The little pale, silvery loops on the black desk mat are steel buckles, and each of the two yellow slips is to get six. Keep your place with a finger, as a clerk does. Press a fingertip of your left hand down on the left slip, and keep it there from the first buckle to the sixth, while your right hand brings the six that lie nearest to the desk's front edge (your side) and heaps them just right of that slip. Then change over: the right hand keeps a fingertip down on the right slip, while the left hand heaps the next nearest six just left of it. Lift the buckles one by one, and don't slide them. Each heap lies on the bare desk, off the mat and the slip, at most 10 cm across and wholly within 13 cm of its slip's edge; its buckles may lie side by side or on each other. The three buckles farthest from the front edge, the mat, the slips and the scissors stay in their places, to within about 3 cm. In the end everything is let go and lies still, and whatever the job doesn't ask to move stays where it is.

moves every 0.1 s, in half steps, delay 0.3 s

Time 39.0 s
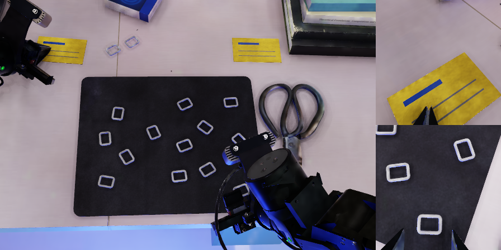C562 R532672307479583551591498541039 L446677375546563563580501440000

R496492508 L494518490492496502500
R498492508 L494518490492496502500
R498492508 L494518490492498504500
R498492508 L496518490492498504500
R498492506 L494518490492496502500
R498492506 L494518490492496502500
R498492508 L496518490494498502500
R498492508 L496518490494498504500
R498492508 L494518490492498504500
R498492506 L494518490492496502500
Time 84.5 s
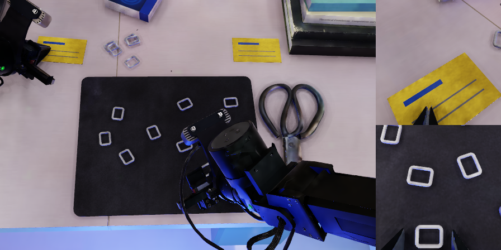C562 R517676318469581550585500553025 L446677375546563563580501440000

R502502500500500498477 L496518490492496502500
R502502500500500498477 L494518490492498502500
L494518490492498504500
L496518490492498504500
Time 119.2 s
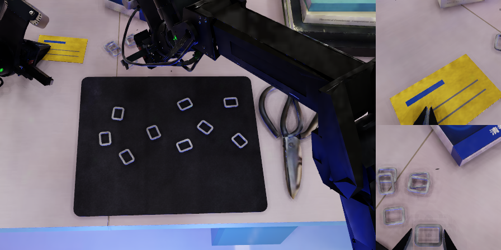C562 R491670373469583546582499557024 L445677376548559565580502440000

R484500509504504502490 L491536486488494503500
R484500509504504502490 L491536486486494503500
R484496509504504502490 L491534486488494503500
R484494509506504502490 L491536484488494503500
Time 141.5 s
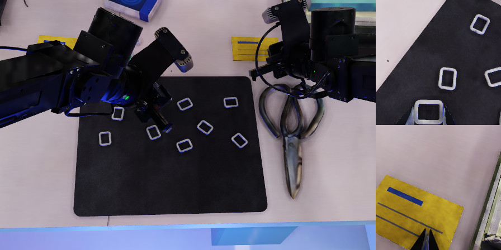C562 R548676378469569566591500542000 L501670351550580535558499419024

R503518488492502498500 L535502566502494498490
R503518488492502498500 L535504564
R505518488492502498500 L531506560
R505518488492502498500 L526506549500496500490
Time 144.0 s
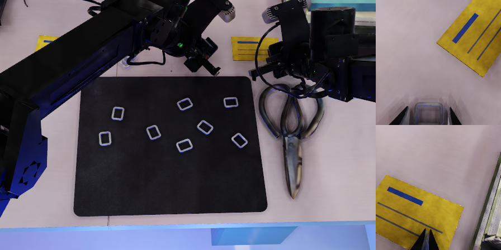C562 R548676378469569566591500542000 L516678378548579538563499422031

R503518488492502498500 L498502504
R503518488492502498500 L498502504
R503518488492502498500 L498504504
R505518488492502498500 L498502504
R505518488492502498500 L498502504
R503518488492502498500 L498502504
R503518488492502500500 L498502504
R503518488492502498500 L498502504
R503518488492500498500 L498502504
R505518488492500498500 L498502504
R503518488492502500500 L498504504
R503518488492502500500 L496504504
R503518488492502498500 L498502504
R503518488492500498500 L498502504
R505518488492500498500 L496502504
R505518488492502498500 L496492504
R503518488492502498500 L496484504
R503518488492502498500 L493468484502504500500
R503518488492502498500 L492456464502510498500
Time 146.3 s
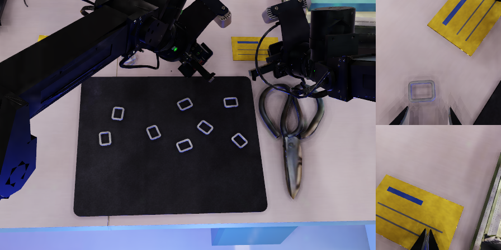C562 R548676378469569566591500542000 L513675370547582533560497420031

R505518488492502498500 L497476440508512494500
R503518488492502498500 L497476442508512494500
R503518488492502498500 L497478442508512494500
R505518488492502498500 L495482440508512494500
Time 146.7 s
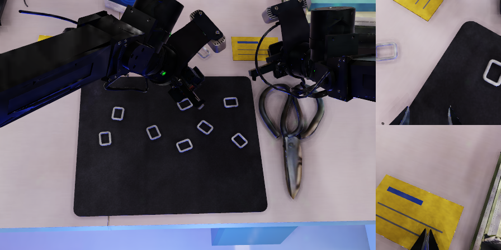C562 R548676378469569566591500542000 L510673355549582530555498416031

R505518488492502498500 L495484444506512494500
R503518488492502498500 L498484450506512494500
R503518488492502498500 L498486458506512494500
R503518488492502498500 L500486466506510494500
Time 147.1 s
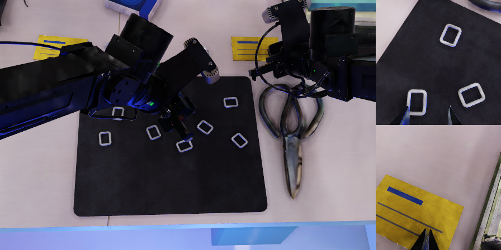C562 R548676378469569566591500542000 L508673342552581527549498413031

R505518488492502498500 L503486480506508494500
R503518488492502498500 L505488486506506496500
R503518488492502498500 L505490486506504496500
R505518488492502498500 L505490488504502496500
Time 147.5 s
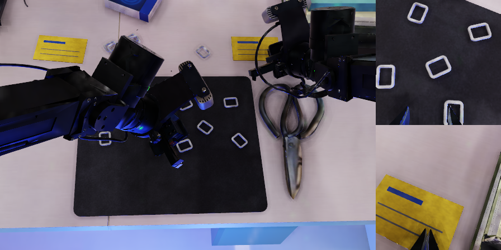C562 R548676378470569566591500542000 L506672333554581525544498410031

R503518488492500498500 L504488492504500496500
R503518488492502498500 L502488494506500496500
R503518488492502500500 L502490500506500496500
R505518488492502500500 L504492502504498496500
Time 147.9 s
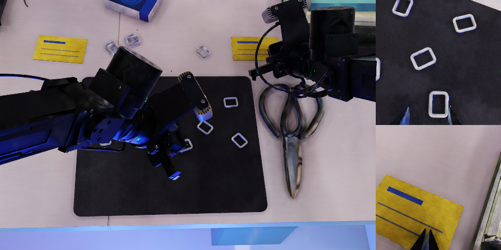C562 R548676378470569566591500542000 L506673329554581524543498410031

R503518488494500498500 L504496500504498496500
R503518488494500498500 L504496502504500496500
R503518488492502498500 L504492506506500496500
R503518488492502498500 L506488508506500496500
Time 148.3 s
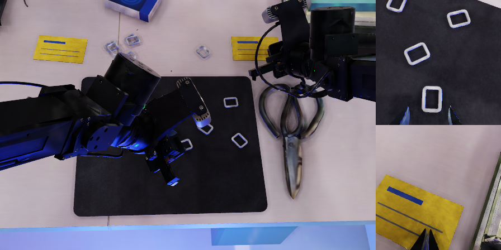C562 R548676378469569566591500542000 L505674327554580524543498410031

R505518488492502498500 L506488508
R505518488492502498500 L506488508
R503518488492502500500 L506486510
R505518488492502500500 L506486510
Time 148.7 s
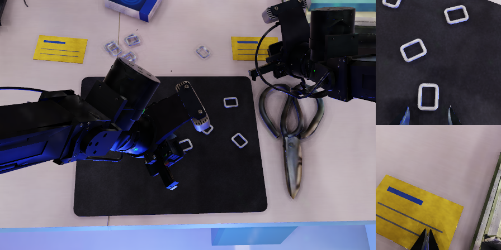C562 R548676378469569566591500542000 L506674327555580524543498410031

R503518488492502498500 L506488508
R503518488492500498500 L506488508
R505518488492502498500 L506486510
R503518486492502498500 L504486510
R503518488492502498500 L504488510
R505518488492502498500 L506488508
R505518488492502498500 L506488510
R503518488492502498500 L504488510
R503518488492502498500 L504488510
R505518488492502498500 L506488510
R505518488492502498500 L506488510
R503518488492502498500 L504488510
R503518488492502498500 L504488510
R505518488492502498500 L506488510
R505518488492502498500 L506488510
R503518488492502498500 L504488510
R503518488492502498500 L504488510
R505518488492502498500 L504488510
R505518488492502498500 L504488510
R503518486492502500500 L508492510
R503518486492502500500 L512498509504502496500
R503518488492502498500 L512504509502504498500
R503518488492500498500 L512512507
R505518488492500498500 L508514502500506500500
R505518488492502498500 L508514500500506498500
R503518488492502498500 L508510500
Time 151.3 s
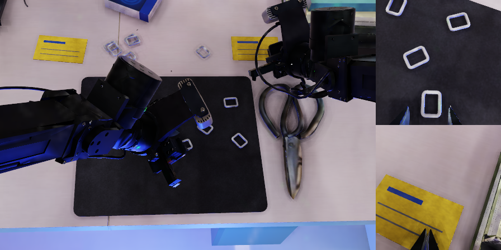C562 R548676378469569566591500542000 L507675329555579525542499409031

R503518488492502498500 L506508502
R505518488492502498500 L502508500
R505518488492502498500 L502510498
R503518488492502498500 L500512498
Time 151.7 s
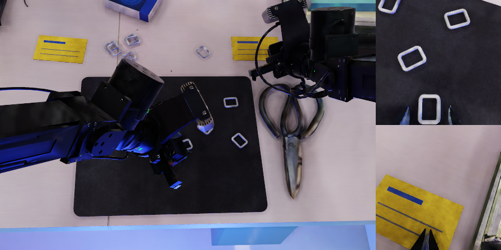C562 R548676378469569566591500542000 L508677329556579524540499409031

R503518488492502498500 L500512498
R505518488492502498500 L500512498
R505518488492502498500 L498516496
R503518488492502498500 L496518494
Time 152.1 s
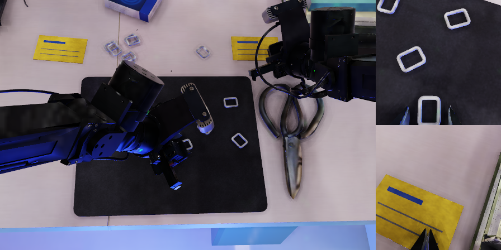C562 R548676378469569566591500542000 L508677329557578525540500408031

R503518488492502498500 L494520494
R505518488492502498500 L500500500500500500500
R505518488492502498500
R503518488492502500500 L498504500
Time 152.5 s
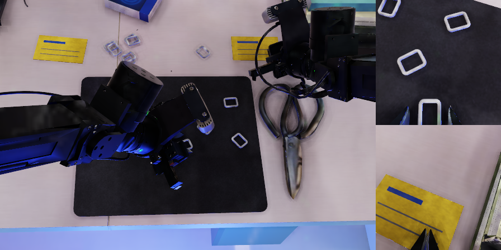C562 R548676378469569566591500542000 L508677329558577525540500408031

R503518486492502500500 L498504500
R503518488492502498500 L498504500500500500469
R505518488492500498500 L498504500500500500469
R505518486492500498500 L498504500498500502482
R503518486492502498500 L498504498498500502482
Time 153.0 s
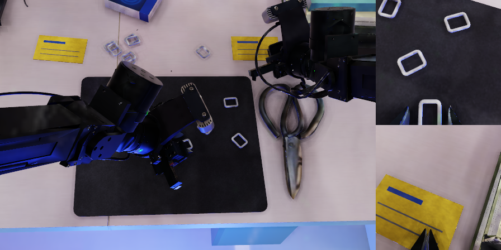C562 R548676378469569566591500542000 L508677329558577526540500408018

R503518488492502498500 L498504498498500502482
R505518488492502498500 L498504500
R505518488492502498500 L498504500
R503518486492502498500 L498504498
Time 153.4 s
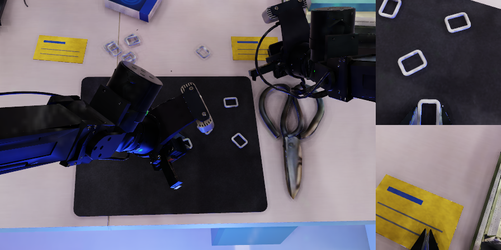C562 R548676378469569566591500542000 L508677329558577525540500408018

R503518488492502498500 L498504498
R503518488492502498500 L498504500
R505518488492502498500 L498504500
R505518488492502498500 L498504500
R503518486492502500500 L498504500
R503518488492502500500 L498504500
R503518488492502498500 L498504498
R503518488492500498500 L500504498
R505518488492500498500
R503518486492502498500
R503518488492502498500
R505518488492502498500
R503518488492502498500
R503518488492502498500
R505518488492502498500
R505518488492502498500 L498490500
R503518488492502498500 L498478500
R503518486492502500500 L499466522500494500490
R505518488492502498500 L502452546502488498490
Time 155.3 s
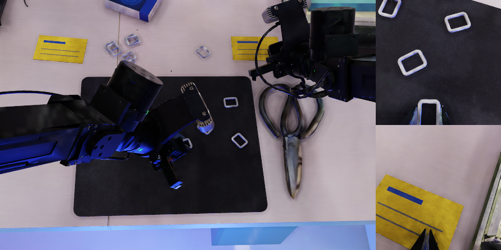C562 R548676378469569566591500542000 L508677329558578525540500408018

R503518488492500498500 L503456568502488498490
R503518486492502498500 L498478574500488500490
R503518488492502500500 L497492570498490500490
R505518488492502498500 L499494570498490500490
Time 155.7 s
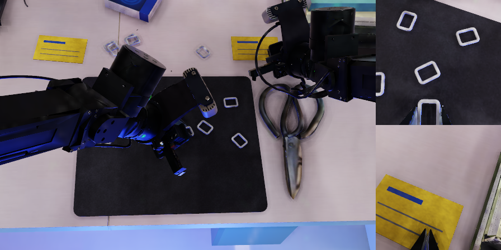C562 R548676378469569566591500542000 L509670339556578529545501411018

R503518488492500498500 L502490574500490500490
R503518488492502498500 L503492572500490500490
R503518488492502500500 L501496572500490500490
R505518488492502498500 L501498572498490498490
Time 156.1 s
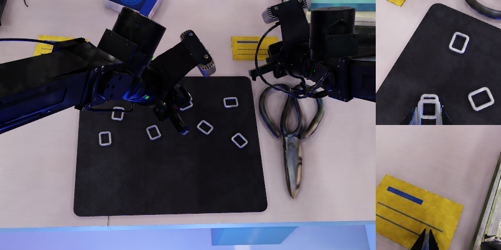C562 R548676378469569566591500542000 L508671352553579532551500414018

R503518488492500498500 L501498572498490498490
R503518486492502498500 L503500570500490500490
R503518486492502500500 L501504562500492500490
R503518488492502498500 L500504552500492500490
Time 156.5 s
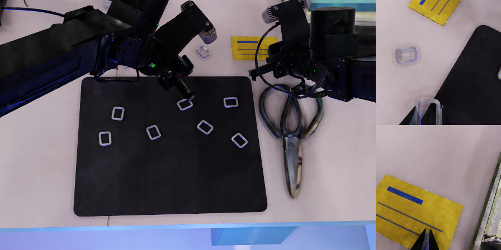C562 R548676378469569566591500542000 L508672368551579535557500418018

R503518488492500498500 L500502540498494498490
R505518486492500498500 L501496530
R503518486492502500500 L503500518500496498490
R503518488492502500500 L503504514
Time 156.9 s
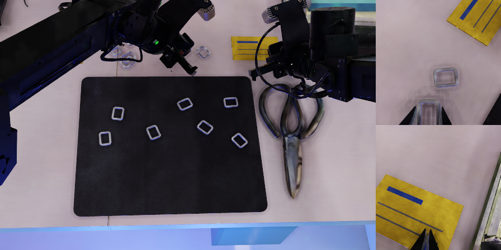C562 R548676378469569566591499542000 L507674378548580537561500421018

R503518488492502498500 L503504514502496498490
R503518488492500498500 L503502514502494498490
R505518488492502498500 L503500514502494498490
R503518488492502498500 L503500514
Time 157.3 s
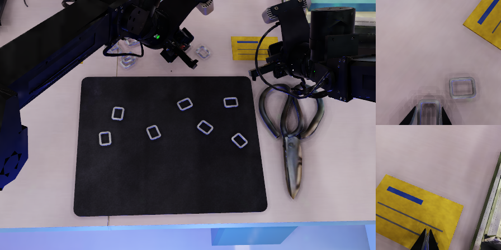C562 R548676378469569566591500542000 L507677380547580537563499422018

R503518488492502498500 L501504514502496500490
R505518488492502498500 L500504508
R503518486492502498500 L498504502500498500514
R503518486492502498500 L496506500498498500508
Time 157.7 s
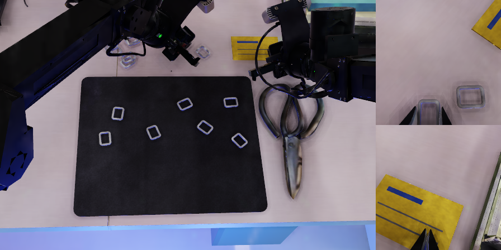C562 R548676378469569566591500542000 L508678383547579539565500424018

R505518488492502498500 L496504500498498500505
R503518488492502498500 L496504498
R503518486492502498500 L496504498
R505518488492502498500 L498504498
